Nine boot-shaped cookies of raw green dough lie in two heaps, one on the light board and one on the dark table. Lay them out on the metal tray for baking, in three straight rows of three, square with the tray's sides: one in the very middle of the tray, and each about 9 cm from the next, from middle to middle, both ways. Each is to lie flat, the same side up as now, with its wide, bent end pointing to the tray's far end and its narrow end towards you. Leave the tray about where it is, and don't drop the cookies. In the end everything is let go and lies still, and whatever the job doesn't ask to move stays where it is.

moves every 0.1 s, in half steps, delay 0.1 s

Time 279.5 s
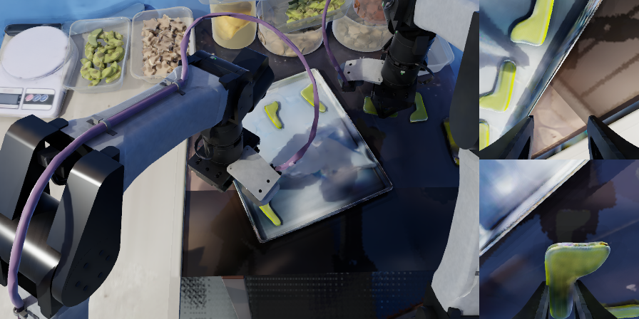C563 R559671355500600494535506594016 L483664318495600495445494416039

R445470489511544498490 L439466520509440498500
R445472489510544500490 L440468522509440498500
R445472489510544500490 L439470520509438498500
R445472489512544500490 L440470522509438498500
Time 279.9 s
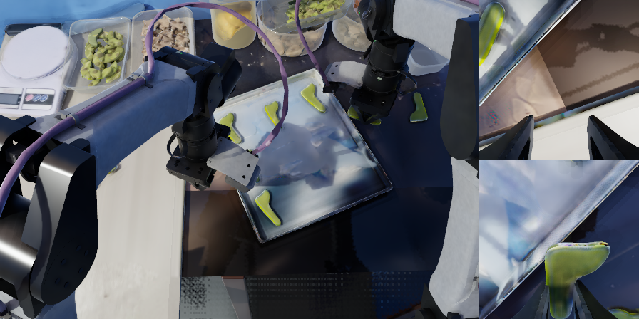C563 R550670351501600494553505585016 L473663320496600494473493404039

R443472488512544500490 L440470522511440498500
R447476489512544500490 L440472522511440498500
R452480494512546500490 L440470522511440498500
R464484499510546500490 L440470522511440498500
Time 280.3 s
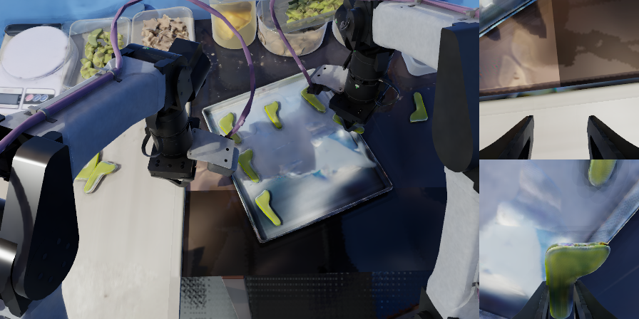C563 R543671347501600494566504575016 L465663321496600493497493400039

R471486502510546500490 L438470522511440498500
R480482508510534502490 L439472520510440500495
R486482509510522502490 L438472522510440500500
R490480510510512502490 L440472522510440500500
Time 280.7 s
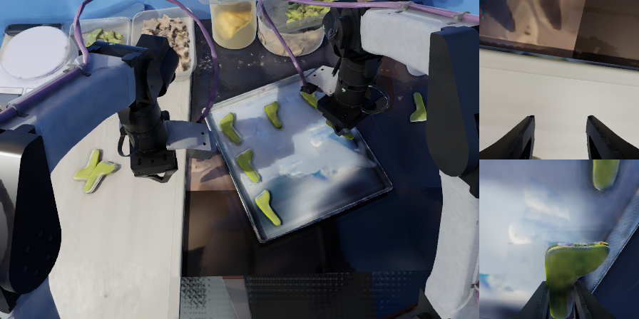C563 R541671346501600495577503564016 L456663323497600492524493403035

R490478510510508502490 L438472522510438500500
R490478508510506502490 L436472521510438500500
R490478508510504502490 L436472521510440500500
R492480509508502502490 L438472524510440502500
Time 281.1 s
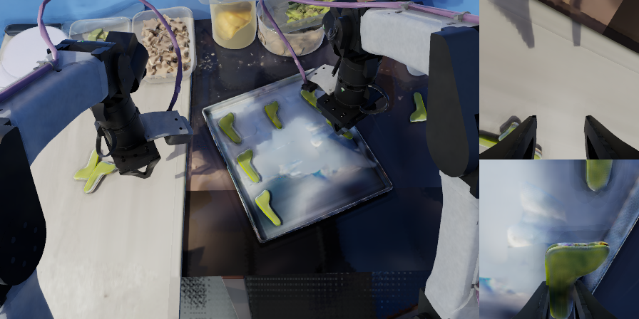C563 R540671347501600496579502561016 L447663325499600492550494414034

R494484507506500501490 L438472524510440502500
R497492505 L437472526510440502500
R499498504 L435474525510440502500
L435476525508440502500
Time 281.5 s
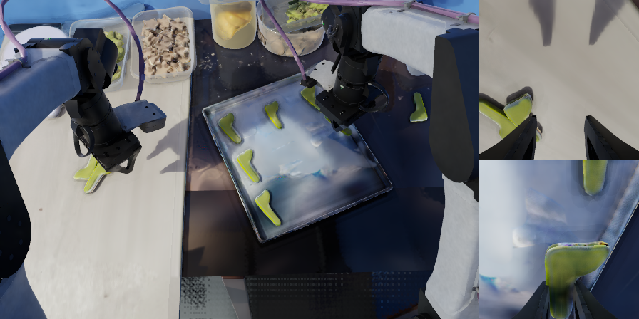C563 R540669347500600498579501561016 L439662327500600493572495431034

L436480523506440501500
L438484522504442503500
L444488515502446502500
L453490511502454502500
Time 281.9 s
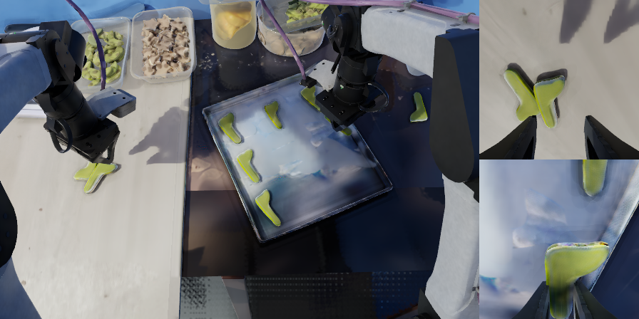C563 R540669347500600498579501561016 L430661330501600495587497452034

L460492508502458502500
L465492511502462502500
L467494512502464502500
L469494512502466502500
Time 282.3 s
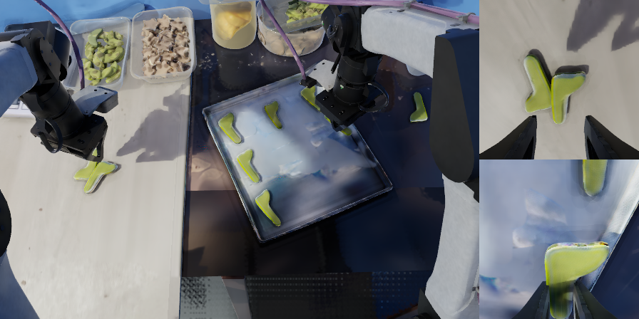C563 R540669347500600498579501561016 L426662331502600495595497468034

L474492509502474502500
L476492509504468503500
L476494509504460503500
L476494509504462503500
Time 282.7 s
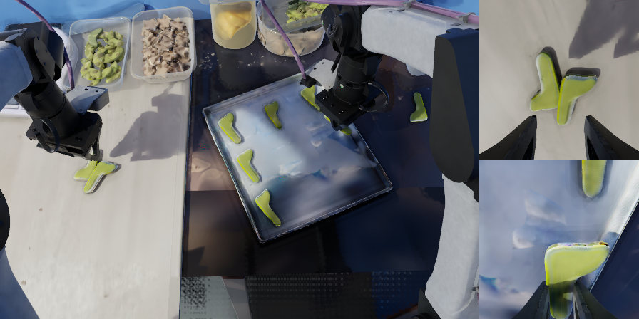C563 R540669348500600499579501561016 L424662331502600495598497478034

L478494510504470503500
L481494510504480503500
L485492511504486503500
L485490511504490503500
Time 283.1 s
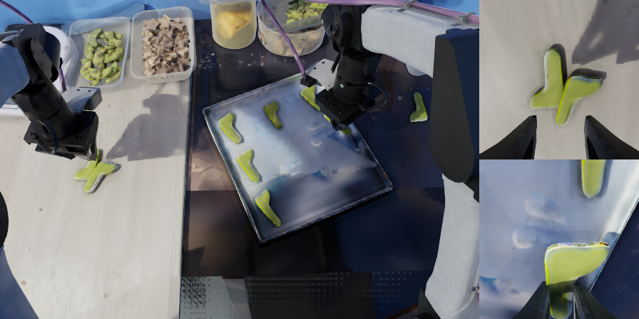C563 R540669348500600499579501561016 L423663331503600494599497487034

L485490511505492503500
L486490509504494503500
L491494504
L493494505
